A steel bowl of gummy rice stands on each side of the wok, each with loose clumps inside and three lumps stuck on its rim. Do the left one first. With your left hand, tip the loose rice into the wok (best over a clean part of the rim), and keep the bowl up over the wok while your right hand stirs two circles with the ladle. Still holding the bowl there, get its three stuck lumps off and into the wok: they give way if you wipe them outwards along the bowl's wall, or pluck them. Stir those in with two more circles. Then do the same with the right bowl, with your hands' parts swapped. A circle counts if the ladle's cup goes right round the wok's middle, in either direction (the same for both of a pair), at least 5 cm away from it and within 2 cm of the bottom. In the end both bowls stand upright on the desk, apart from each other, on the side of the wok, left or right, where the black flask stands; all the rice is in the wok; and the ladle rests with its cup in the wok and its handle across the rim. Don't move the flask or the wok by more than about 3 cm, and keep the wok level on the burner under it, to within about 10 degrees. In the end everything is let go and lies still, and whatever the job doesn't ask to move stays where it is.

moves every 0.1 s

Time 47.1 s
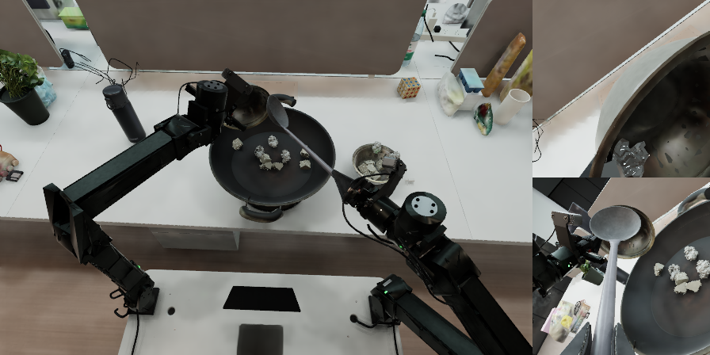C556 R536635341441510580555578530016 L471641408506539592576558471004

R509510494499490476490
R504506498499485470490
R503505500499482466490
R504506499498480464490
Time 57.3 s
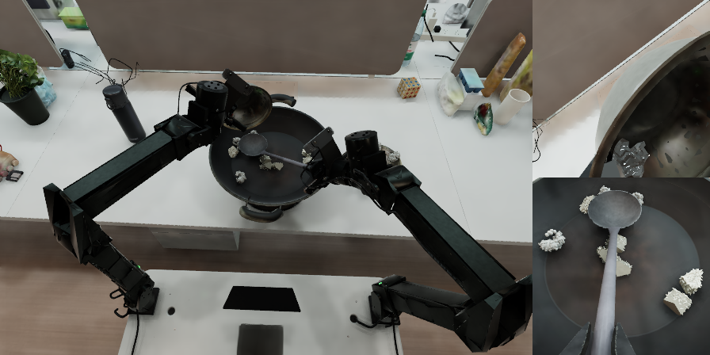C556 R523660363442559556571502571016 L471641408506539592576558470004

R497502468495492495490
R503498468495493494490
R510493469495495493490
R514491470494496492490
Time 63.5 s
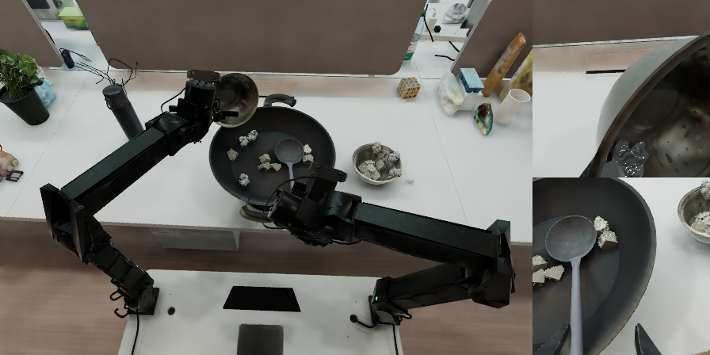C556 R529662351515557581591525466041 L459649410499548588600504499004

R554520531487539523500 L473525504492472459497
R553520528490540525500 L473528504492470460497
R552521527491541525500 L474530503492469461497
R551520527493542526500 L473530502493467463497
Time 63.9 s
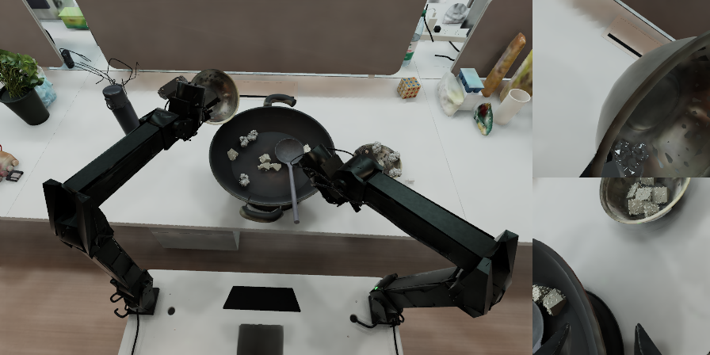C556 R549668364528574562546546424041 L448660411492560580583460539004

R550520526495543527500 L473530501494466464497
R551521525497543528500 L473532500494464466497
R551521524498543529500 L472533499494463467497
R546519521499538527500 L472535497493462469497
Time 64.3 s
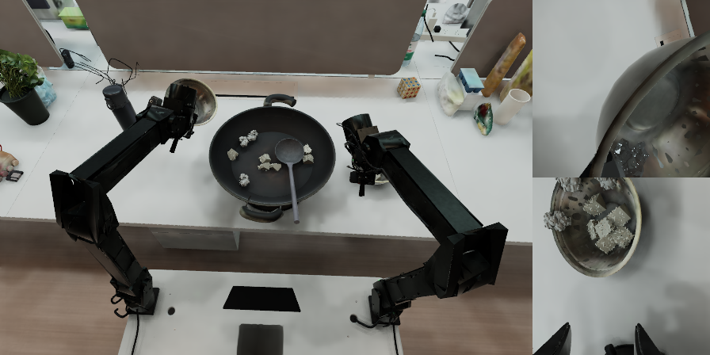C556 R568675376525585546478552417041 L438672412485572568533439572004

R540518518500534524500 L472535496493460471497
R529527515499522516500 L473537494493459473497
R521536513497513508500 L473538491493458475497
R513537508496505502500 L475535490493460479497
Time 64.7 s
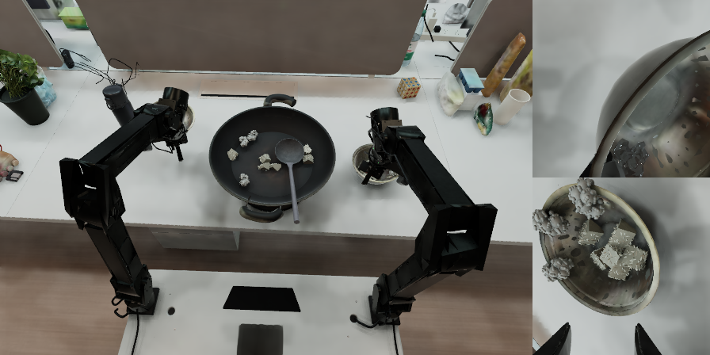C556 R578684384518588543447546429041 L429686410479583551472445579004

R510532504496502499500 L477532489494463483497
R507519498496501498500 L485533491495474489497
R506511494496501498500 L491535493496484493497
R505507491496501497500 L496535495498493497497
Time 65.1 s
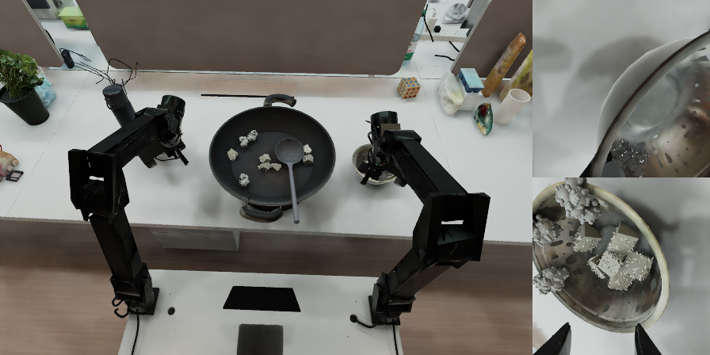C556 R579688387517588544445546430041 L424698408477589540443455568004

R505508490495500497500 L498532497499497499497
R506508489495501497500 L498523499
R505508489495501497500 L498517499
R505508489495501497500 L498514498
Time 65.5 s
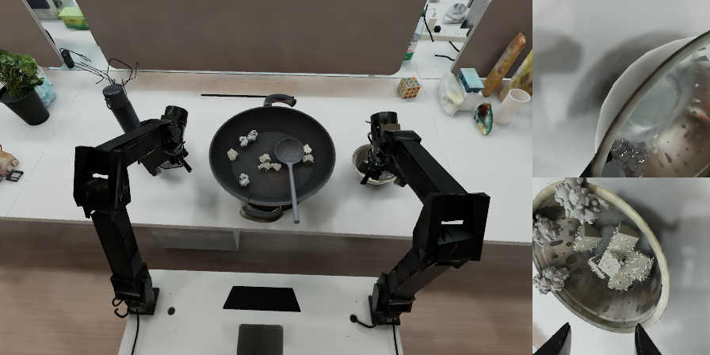C556 R579689387517588544445546430041 L424706408477589540441455567004

R506507489495501497500 L498514498
R506507489495501497500 L498510497
R505507489495501497500 L498505497
R505507489495501497500 L498505495497500501535
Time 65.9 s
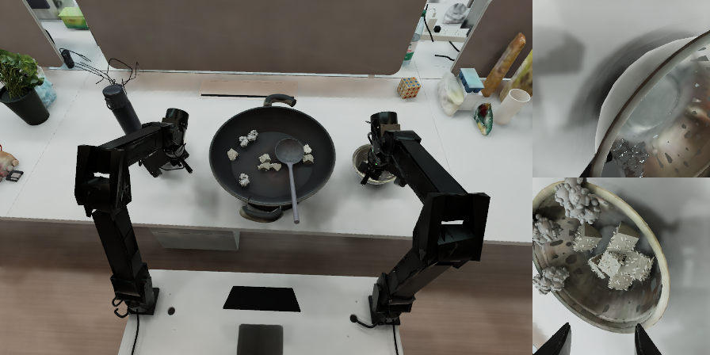C556 R579689387517588544445546430041 L424707409477588541441454566008

R506507489495501497500 L498505495497500501535
R506507489495501497500 L498505495497500501524
R505507489495501497500 L498505495497500501506
R505507489495501497500 L498505495497500501500
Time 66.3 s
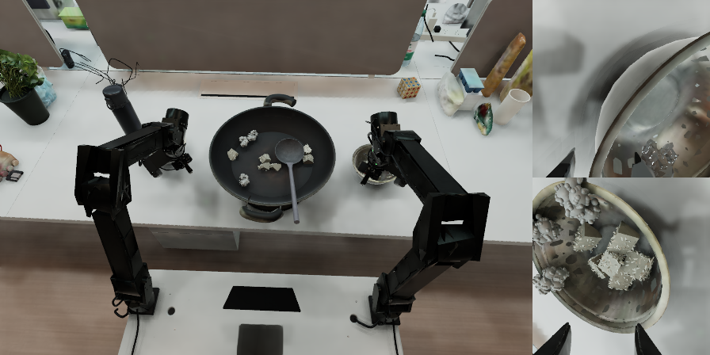C556 R579689387517588544445546430041 L424708409477588541441454566037

R506507489495501497500 L497505495497500501500
R506507489495501497500 L498504495
R505507489495501497500 L498503496
R505507489495501497500 L498502497
R506507489495501497500 L499502497
R506507489495501497500 L499502497
R506507489495501497500 L499502497
R505507489495501497500 L498502497
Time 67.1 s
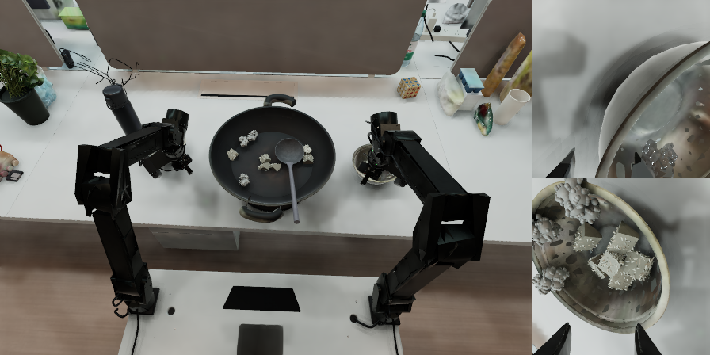C556 R579689387517588544445546430041 L424708408477589540441455567037

R505507489495501497500 L498502497
R505505491495501497500 L499502498
R505505492496501498500 L499502498
R504505492496500498500 L499502497
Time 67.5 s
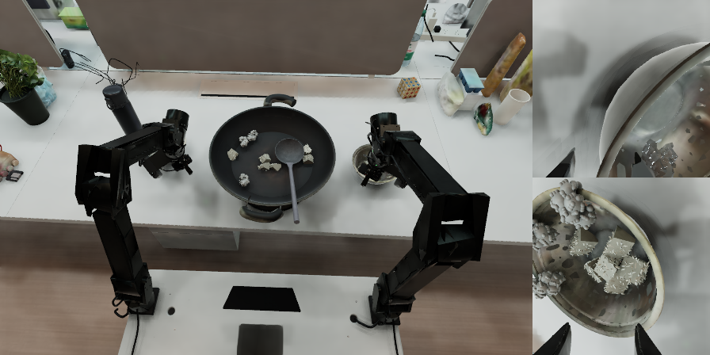C556 R579689386518589543445545429041 L424708408477589539441455567037

R503504493496500498500 L499501497
R503504493497500498500 L498501498
R504504493497500498500 L498501498
R504504493497500498500 L499501497
R503504494497500498500 L499501497
R503504494497500498500 L499501498
R503504493497500498500 L498501498
R503504494497500498500 L498501497
R503504494497500498500 L499501498
R503504493497500498500 L499501498
R503504493497501498500 L502488494
R503504494497501498500 L505475490
R504504494497501498500 L512458482499504504500
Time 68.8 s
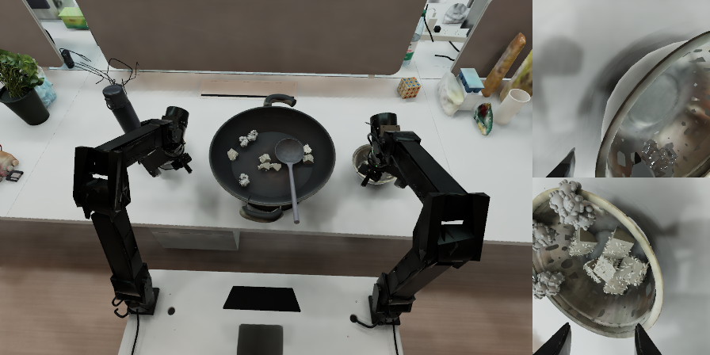C556 R579689386518589543446545429041 L424705406477589538441455568037

R504503493497501498500 L518449475500508507500
R504503493497501498500 L525453465499516513500
R504504494497501498500 L528459459498522517500
R504504494497501498500 L533465456497526520500
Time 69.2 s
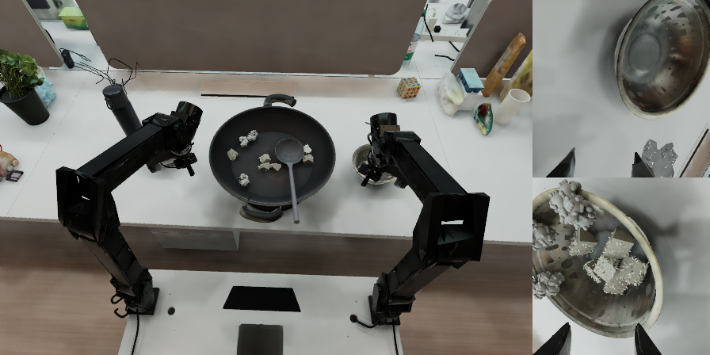C556 R579689386518589543446545429041 L436684394473584547466446577037

R504504493497501498500 L534468457497528522500
R504504493497501498500 L537471459498531523500
R504503494497501498500 L539473460498533524500
R504503494497501498500 L542475463498534525500
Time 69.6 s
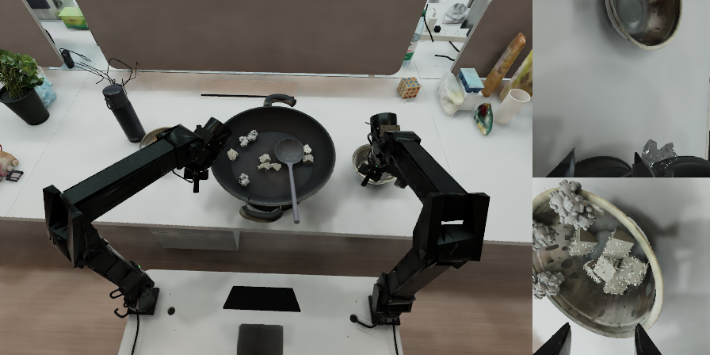C556 R579689386518589543446545429041 L453673378474577558515444581037

R504504493497501498500 L544477465499533525500
R503504493497501498500 L547478468500532525505
R503503494497501498500 L548480469501532526505
R504504494497501498500 L549483470503530527500
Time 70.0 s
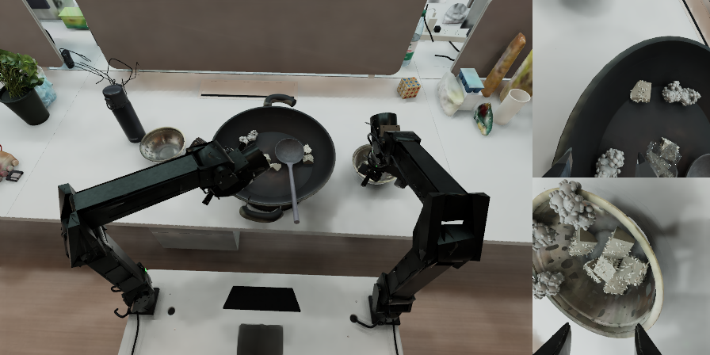C556 R579689386518589543446545429041 L473665365481569570562454563041

R504504493497501498500 L550484471504529526500
R504503493497501498500 L550487472505527526500
R504504494497501498500 L550489471507525526500
R504504494497501498500 L551492470508523525500
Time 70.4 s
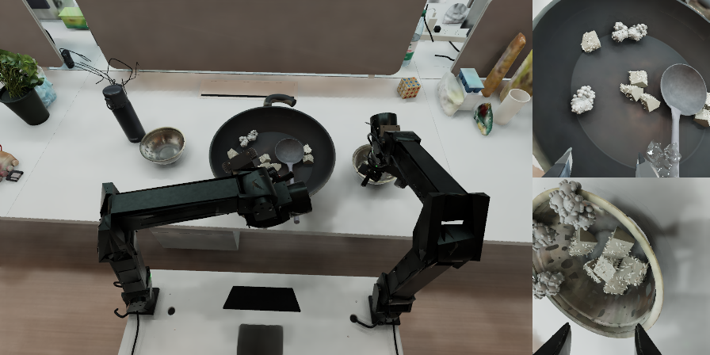C556 R579689386518589543446545429041 L495661352490560580591473532041

R504503494497501498500 L551494470509522525500
R504503493497501498500 L544497474510519522500
R504504493497501498500 L537499477510516520500
R504504494497501498500 L526499484509511515500
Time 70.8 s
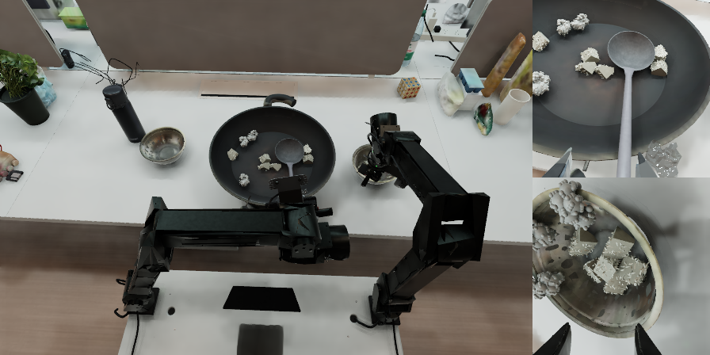C556 R579689386518589543446545429041 L513661341497549587600493507041

R504504494497501498500 L518499489507508512500
R504503494497501498500 L508497496505504508500
R504503494497501498500 L501496500503502505500
R504504493497501498500 L498496502502500503500
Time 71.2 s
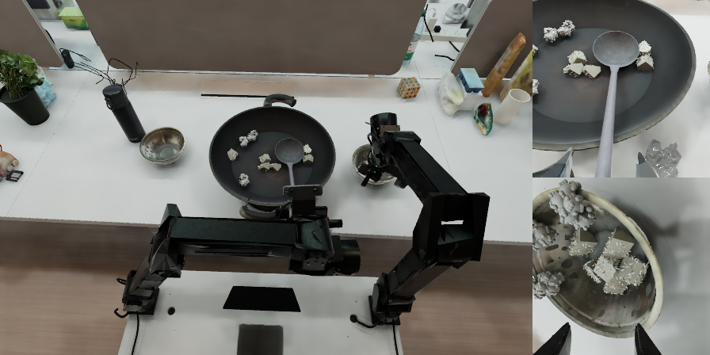C556 R579689386518589543446545429041 L516662339499546589600500502041

R503504493497501498500 L498496501502500502500
R503503494497501498500 L497497501502500502500
R504504494497501498500 L497498501502500502500
R504504493497501498500 L497498502502500502500
